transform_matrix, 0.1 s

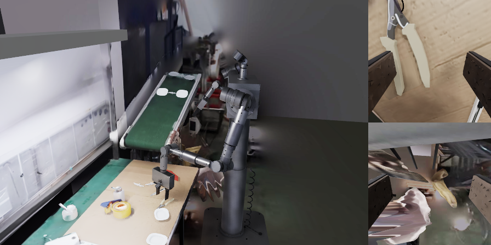R 295 -454 324, 55 -3 -83, -3 -100 2, 78. L 415 343 44, 6 6 -100, 83 -55 2, 67. Camera 88 1769 1053, 13 -93 -34, -99 -13 0
right matrix: 0.834 -0.025 0.552 0.295 -0.012 -1.000 -0.028 -0.454 0.552 0.016 -0.834 0.324; gripper: 0.078
left matrix: 0.552 0.832 0.056 0.415 0.830 -0.555 0.057 0.343 0.078 0.016 -0.997 0.044; gripper: 0.067

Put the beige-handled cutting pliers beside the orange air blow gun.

right matrix: 0.833 -0.027 0.552 0.295 -0.013 -0.999 -0.029 -0.457 0.552 0.017 -0.833 0.324
left matrix: 0.457 0.889 0.043 0.397 0.886 -0.459 0.068 0.357 0.080 0.007 -0.997 0.047; gripper: 0.068
